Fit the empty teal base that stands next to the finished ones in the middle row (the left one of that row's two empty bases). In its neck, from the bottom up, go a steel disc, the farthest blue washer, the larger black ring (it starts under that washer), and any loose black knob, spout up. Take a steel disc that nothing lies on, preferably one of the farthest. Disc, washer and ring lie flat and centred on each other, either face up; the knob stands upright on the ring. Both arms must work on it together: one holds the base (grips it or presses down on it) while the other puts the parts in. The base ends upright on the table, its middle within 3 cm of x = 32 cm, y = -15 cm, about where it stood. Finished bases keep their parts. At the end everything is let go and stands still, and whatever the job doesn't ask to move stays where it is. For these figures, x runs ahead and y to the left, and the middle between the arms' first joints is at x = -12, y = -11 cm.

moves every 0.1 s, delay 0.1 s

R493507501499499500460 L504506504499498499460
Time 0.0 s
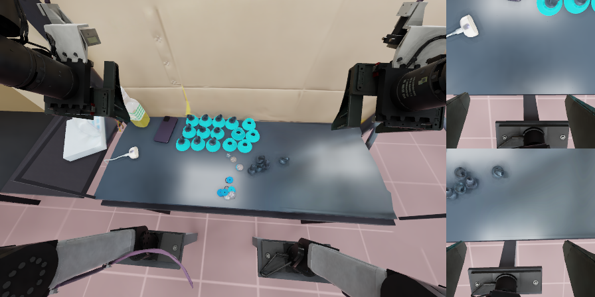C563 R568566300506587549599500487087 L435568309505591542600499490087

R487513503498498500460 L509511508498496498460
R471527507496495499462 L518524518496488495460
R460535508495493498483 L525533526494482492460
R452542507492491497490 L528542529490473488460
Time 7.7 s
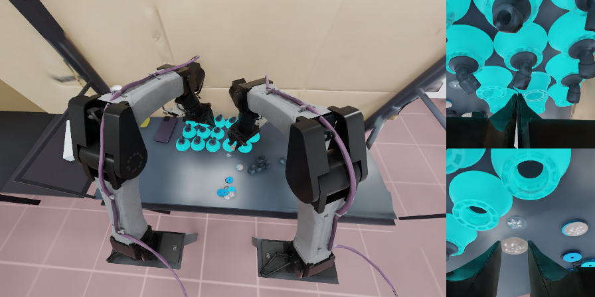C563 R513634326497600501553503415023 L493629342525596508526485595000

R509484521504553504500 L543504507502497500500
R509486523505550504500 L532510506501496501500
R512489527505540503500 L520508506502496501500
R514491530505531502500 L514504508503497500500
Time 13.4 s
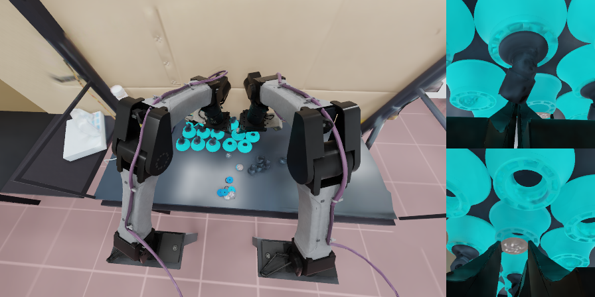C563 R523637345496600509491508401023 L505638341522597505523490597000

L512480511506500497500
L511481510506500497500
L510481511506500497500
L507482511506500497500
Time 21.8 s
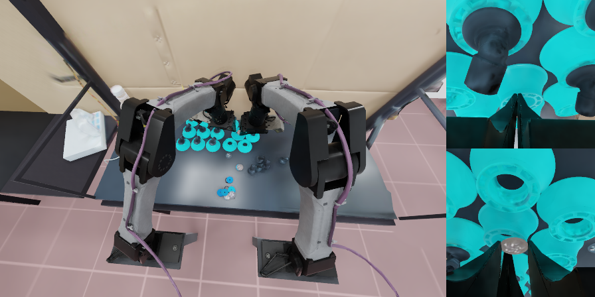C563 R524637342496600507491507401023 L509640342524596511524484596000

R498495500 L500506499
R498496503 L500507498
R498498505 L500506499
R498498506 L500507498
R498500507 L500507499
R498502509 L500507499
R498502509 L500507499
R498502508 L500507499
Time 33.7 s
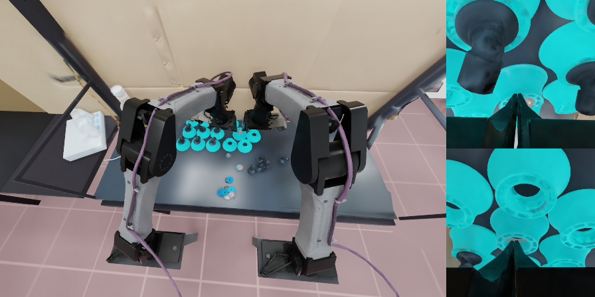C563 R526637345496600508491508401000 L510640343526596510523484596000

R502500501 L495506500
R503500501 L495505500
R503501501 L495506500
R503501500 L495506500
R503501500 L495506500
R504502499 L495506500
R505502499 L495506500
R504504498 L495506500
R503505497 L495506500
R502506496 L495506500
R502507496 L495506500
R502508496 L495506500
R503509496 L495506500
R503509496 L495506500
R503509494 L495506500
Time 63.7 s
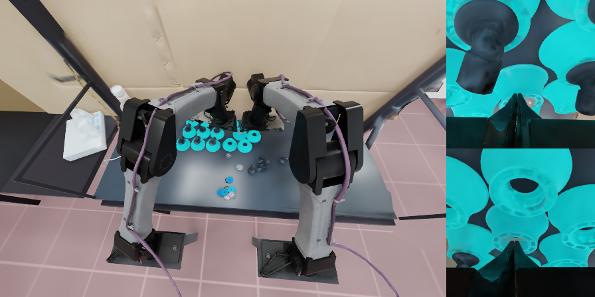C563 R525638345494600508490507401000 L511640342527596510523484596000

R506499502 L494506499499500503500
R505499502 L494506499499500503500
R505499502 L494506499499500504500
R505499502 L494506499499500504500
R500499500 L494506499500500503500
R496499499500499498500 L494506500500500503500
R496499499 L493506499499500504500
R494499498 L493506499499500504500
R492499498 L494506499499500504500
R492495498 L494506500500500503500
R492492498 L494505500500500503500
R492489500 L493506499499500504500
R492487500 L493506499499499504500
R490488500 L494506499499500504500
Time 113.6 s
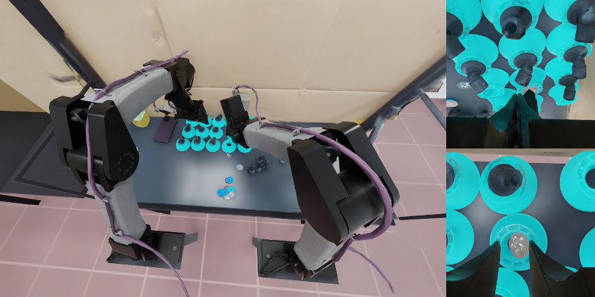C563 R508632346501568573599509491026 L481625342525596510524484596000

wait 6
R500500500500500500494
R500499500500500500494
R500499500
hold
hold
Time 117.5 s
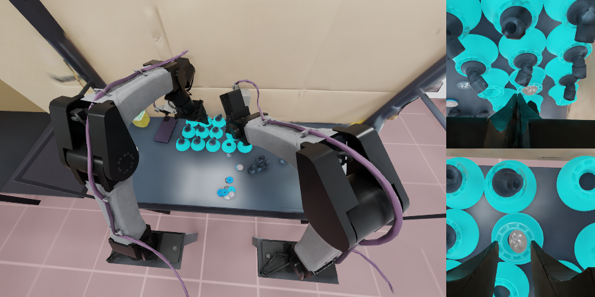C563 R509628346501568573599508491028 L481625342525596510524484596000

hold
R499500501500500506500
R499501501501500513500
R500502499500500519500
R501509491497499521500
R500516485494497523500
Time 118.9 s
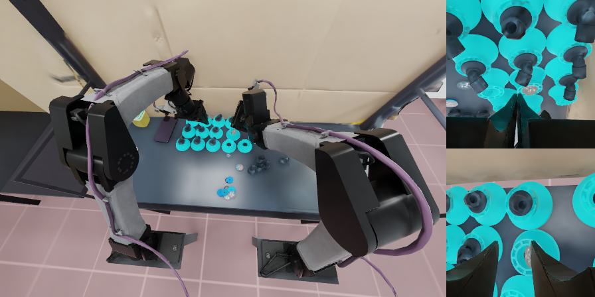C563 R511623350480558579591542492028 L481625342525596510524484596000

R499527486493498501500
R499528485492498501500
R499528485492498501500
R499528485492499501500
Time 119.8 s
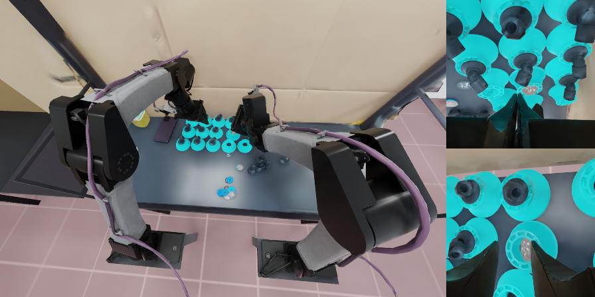C563 R511628347479562576590542491028 L481625342525596510524484596000

R500506498
R500502499
hold
hold
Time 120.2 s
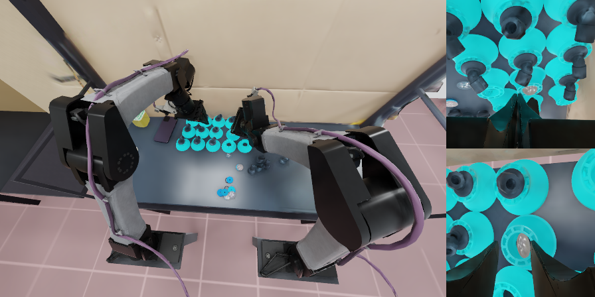C563 R511630346478563575590542491028 L481625342525596510524484596000

hold
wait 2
R500500501
R500501501
R500502501
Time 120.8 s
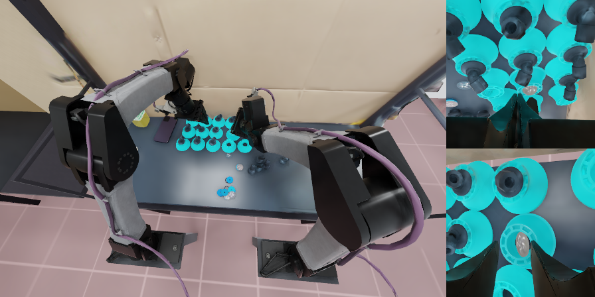C563 R511630346478563574590542490028 L481625342525596510524484596000

hold
hold
hold
hold
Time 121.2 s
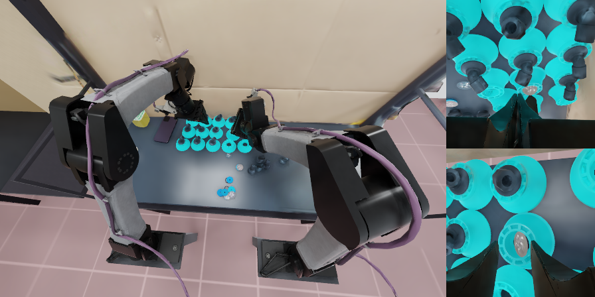C563 R511631346478564574590542490028 L481625342525596510524484596000

hold
hold
hold
hold
hold
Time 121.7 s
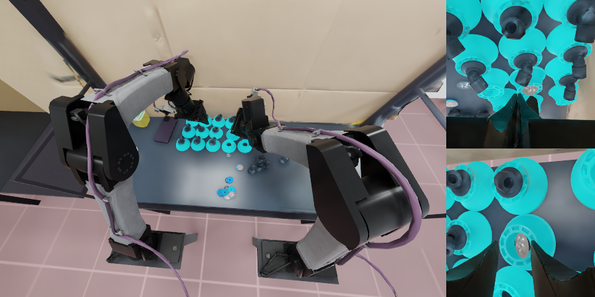C563 R511630346478563575590542491028 L481625342525596510524484596000

R500501500
R500502500
R500502500
R500502499
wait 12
R500500500500500500495
R500500500500500500495
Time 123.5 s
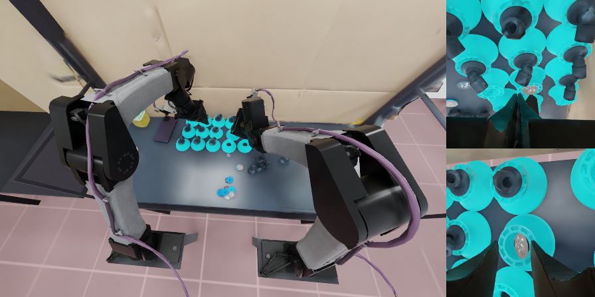C563 R511631346478563575590542491027 L481625342525596510524484596000

hold
hold
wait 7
R500499500500500500493
R500500500500500500493
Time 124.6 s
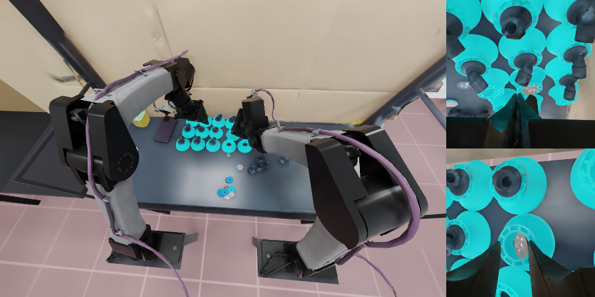C563 R511631346478563574590542491022 L481625342525596510524484596000

hold
hold
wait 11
R501498500500500500506
R501497500500500500506
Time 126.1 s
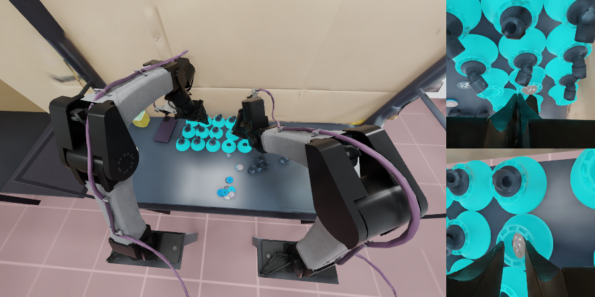C563 R511631346478563574590542491020 L481625342525596510524484596000

R501493500500500500510
R501491500500500500507
R501487501
R502485501
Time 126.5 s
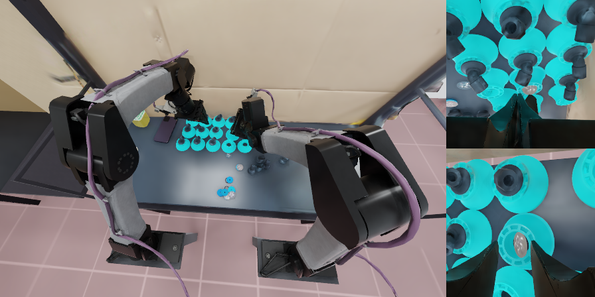C563 R510631346478563574590542491029 L481625342525596510524484596000

R502483502
R501481503
R501480505503501500500
R500479506504501501500
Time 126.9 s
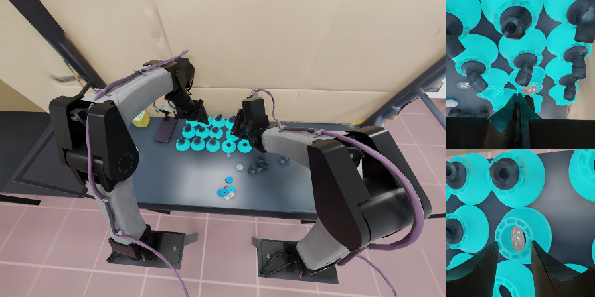C563 R511631345478566572590541490029 L481625342525596510524484596000

R500479507504501501500
R500479507504500501500
R500479507504500501500
R500479507504501501500
R499478509505501501500
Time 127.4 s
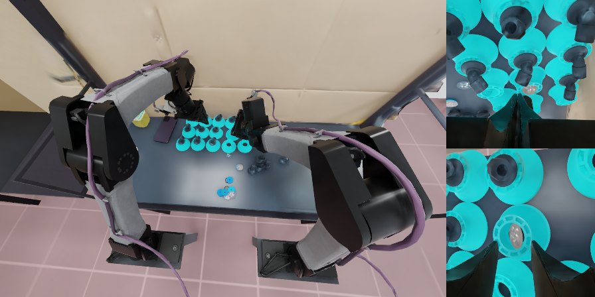C563 R511631344478566572591541489029 L481625342525596510524484596000

R499480509505500501500
R500488506503500501500
R501497502
R501502500
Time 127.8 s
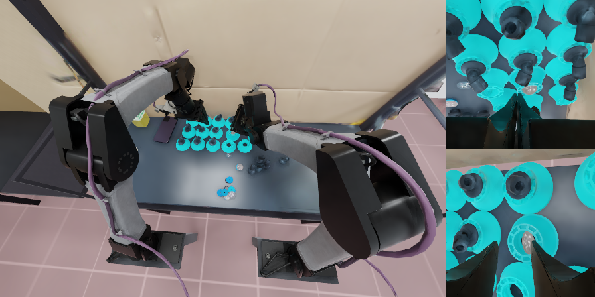C563 R511626346478563575590543491029 L481625342525596510524484596000

hold
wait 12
R496501500500500492509
R492501500499500484509
R493501503500501478505
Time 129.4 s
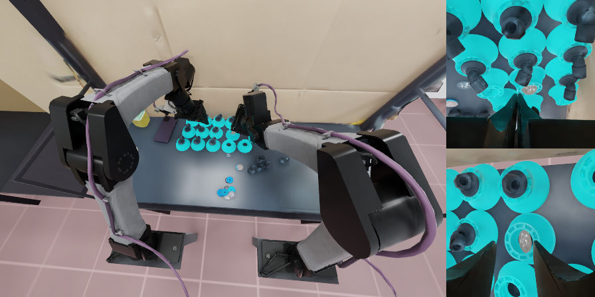C563 R511626346481566573592538489037 L481625342525596510524484596000

R492504504501500475500
R499510502500501473500
R503513502500502472500
R504512502501502473500
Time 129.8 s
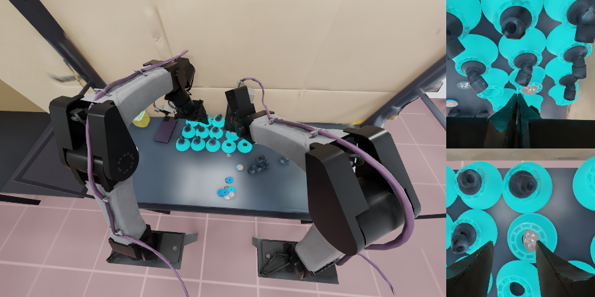C563 R507626346496569572598516491038 L481625342525596510524484596000

R503510502501501473500
R505511501501501480500
R504512501501501487500
R505514501501502492500
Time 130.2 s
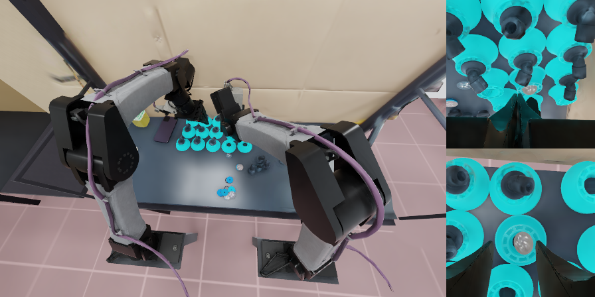C563 R506628347508569572600497491038 L481625342525596510524484596000

R502515500500501494500
R501514499500501495500
R500514498500500496500
R499514498500500496500
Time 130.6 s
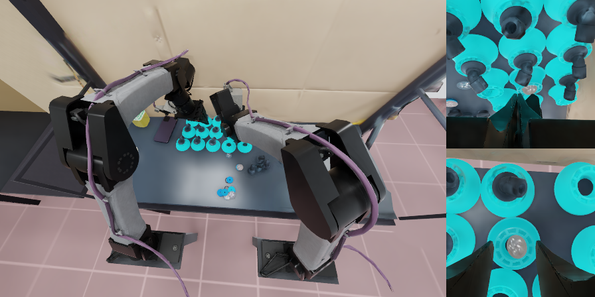C563 R507629348510568573599496490038 L481625342525596510524484596000

R500517496499500496500
R500518495498500496500
R500517494498500496500
R500516494498500496500
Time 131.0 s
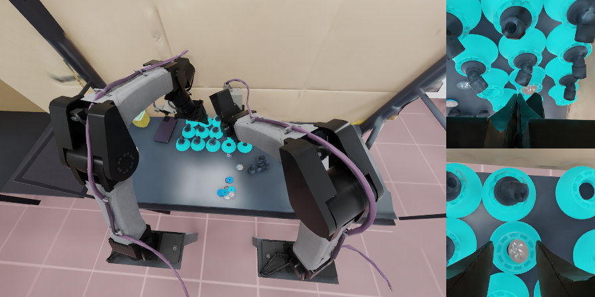C563 R507629348510567573599496490038 L481625342525596510524484596000

R500515494498500496500
R500515494498500496500
R500515494498500496500
R500513495499500497500
R501509495
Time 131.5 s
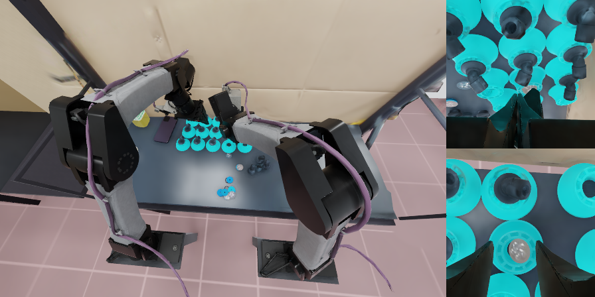C563 R506631348511567573599494490038 L481625342525596510524484596000

R503507496
R503505497
R501502498
hold
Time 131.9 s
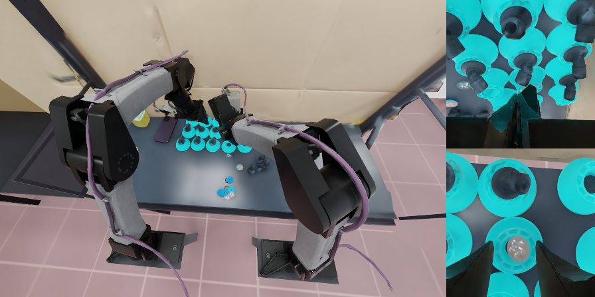C563 R507633347513568573599492490038 L481625342525596510524484596000

hold
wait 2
R499500500500500500506
R498500500500500500506
R497500500
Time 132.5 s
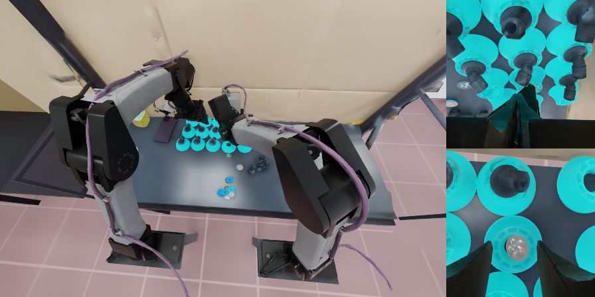C563 R506633347513568572599492490043 L481625342525596510524484596000

R498500500
hold
R499501501
hold
R499502501
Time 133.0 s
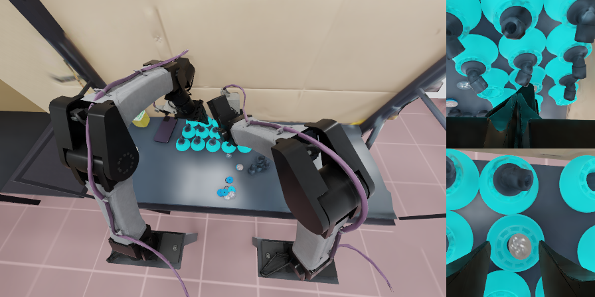C563 R506634346513568572599492490043 L481625342525596510524484596000

R499500501
hold
R499498501
R499498501
R499498501
hold
R499498501
R500498501
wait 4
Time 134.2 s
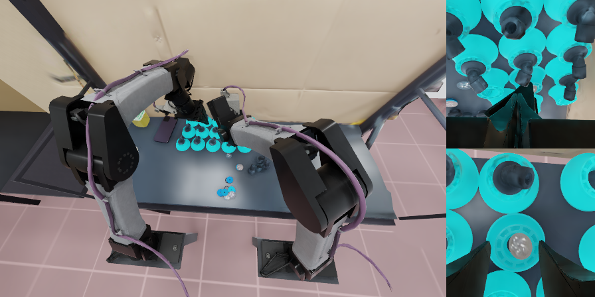C563 R506634346513568572599492490043 L481625342525596510524484596000

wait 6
R500499501500500500495
R500499501500500501495
hold
hold
hold
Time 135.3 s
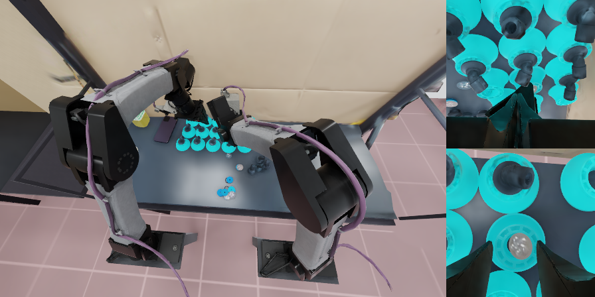C563 R506634346513568572599492490039 L481625342525596510524484596000

hold
hold
hold
R498499500
R498499500
hold
R499499501500500500495
R500499501500500500495
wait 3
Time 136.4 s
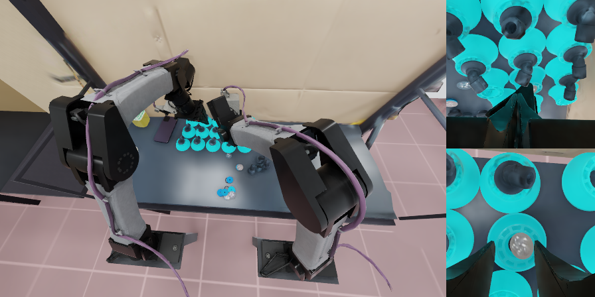C563 R506634346512568572599492490035 L481625342525596510524484596000

hold
hold
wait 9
R500500500500500500495
R500500500500500500495
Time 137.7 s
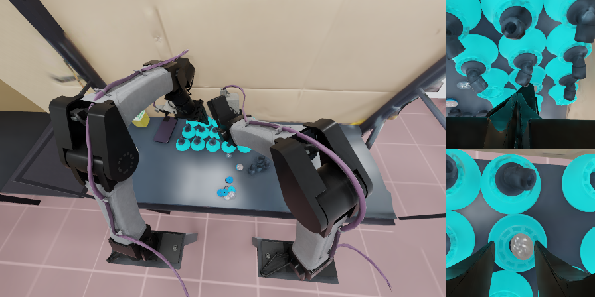C563 R505634347512568572599492490033 L481625342525596510524484596000

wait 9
R500501499500500498500
R500501499500500496500
R501501500500500494500
R501501500500500492500
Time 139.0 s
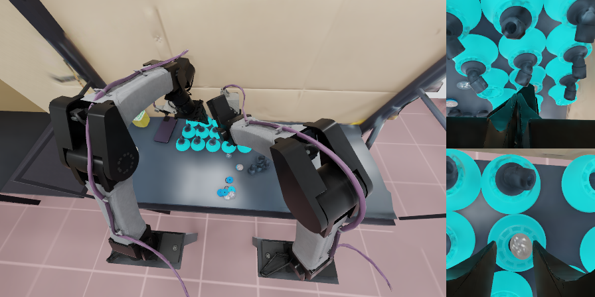C563 R506634346513568572599491490030 L481625342525596510524484596000

R499501501500500491500
R499501501500500491500
R500501501500500491500
R501501501501500491500
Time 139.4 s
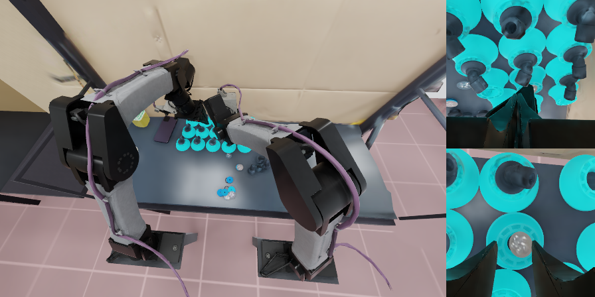C563 R505633346517568571598485490030 L481625342525596510524484596000

R500501502501500492500
R500502501501500493500
R500502501501500495500
R501502501501500496500
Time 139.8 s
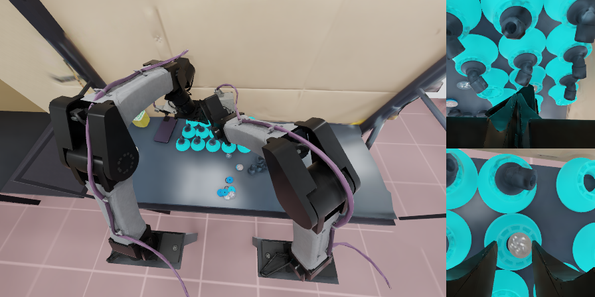C563 R505633346520567571598481491030 L481625342525596510524484596000

R501502501500500496500
R500502501500500497500
R500502500
R500502499
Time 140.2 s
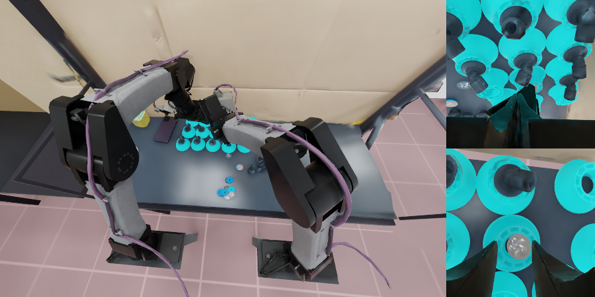C563 R505633347522566572597479491030 L481625342525596510524484596000

R500502499
R500502500
R500502500
R500502500
